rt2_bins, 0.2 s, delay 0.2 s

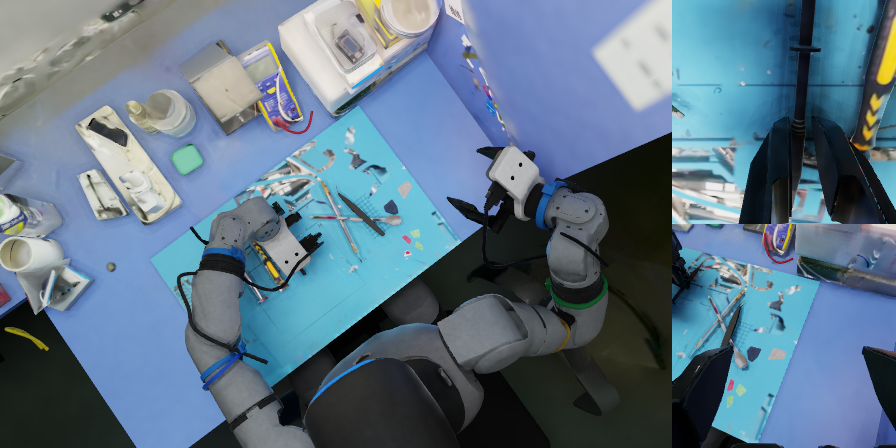R 158 -278 192, 73 32 -60, 36 -93 -5, 82. L 270 10 19, -14 0 -99, -4 100 1, 13. Camera 168 -44 984, 6 -4 -100, -59 -81 0

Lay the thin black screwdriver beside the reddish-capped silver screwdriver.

0 128 128 128 128 128 128 0 129 128 139 129 128 127 173
